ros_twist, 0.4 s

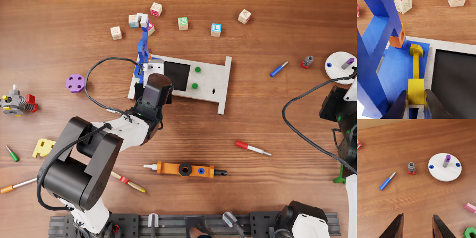R 299 -342 235, 75 -23 -62, -29 -96 0, 27. L 425 107 57, 83 -1 -56, -2 -100 -2, 16. Camera 37 35 886, 30 0 -95, -1 -100 -1

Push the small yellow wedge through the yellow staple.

right_twist: {linear: {x: 0.000, y: 0.000, z: 0.000}, angular: {x: 0.00, y: 0.00, z: 0.00}}
right_gripper: {position: 0.026}
left_twist: {linear: {x: 0.005, y: 0.001, z: 0.001}, angular: {x: -0.02, y: -0.01, z: -0.01}}
left_gripper: {position: 0.028}
